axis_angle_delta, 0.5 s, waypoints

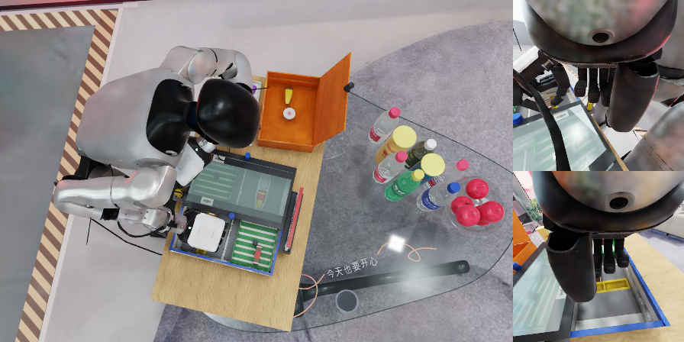R 78 -144 232, -14 33 -93, 98 -8 -18, 14, tips 6 99 210, -9 158 198, -14 78 131, -32 79 122, -52 87 115. L -24 -14 298, -39 40 -83, 71 70 0, 29, tips -57 -96 195, -71 -171 185, -50 -79 119, -66 -79 108, -83 -83 96. Camera 234 -315 1457, -4 27 -96, 99 16 0

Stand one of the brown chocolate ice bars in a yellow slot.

right position: -0.7 0.8 -1.5; rotation: 0.01 0.96 0.29 4.5; gripper: 0.0; thumb: 0.0 0.0 0.0; index: 0.0 0.0 0.0; little: 0.0 0.0 0.0
left position: 0.0 0.0 0.0; rotation: 0.76 0.14 -0.64 0.1; gripper: 3.6; thumb: 0.0 0.0 0.0; index: 0.0 0.0 0.0
